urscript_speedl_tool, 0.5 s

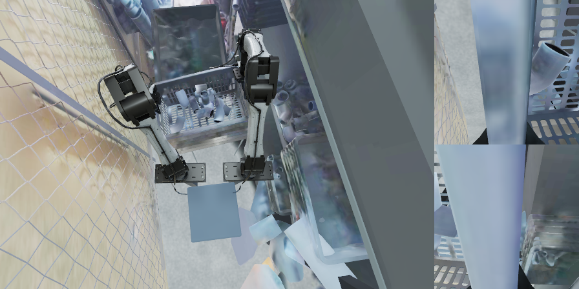R 150 884 495, 5 95 -31, 98 1 20, 11. L -255 917 381, 23 95 -19, 95 -19 23, 11. Camera 1027, 2 97 24, 100 -2 0

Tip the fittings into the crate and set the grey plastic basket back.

speedl(in_tool([-0.018, -0.003, -0.057, 0.07, 0.09, -0.04]), a=5) # right
rq_move(255) # right
speedl(in_tool([-0.022, 0.014, -0.089, 0.06, 0.10, -0.01]), a=5) # left
rq_move(255) # left
